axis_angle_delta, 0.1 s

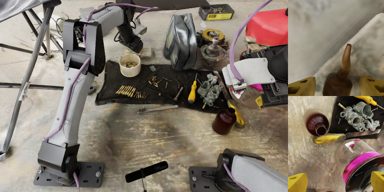R 171 -262 240, 34 -7 -94, 93 15 33, 68. L 577 82 45, 38 -16 -91, -58 -81 -10, 47. Camera -94 -4 533, 60 3 -80, 4 -100 -1

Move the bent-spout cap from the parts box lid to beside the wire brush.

right position: -0.6 0.1 -0.1; rotation: 0.18 0.93 0.32 1.2; gripper: 6.8
left position: -0.1 -0.1 -0.2; rotation: 0.33 0.92 -0.22 0.1; gripper: 4.6
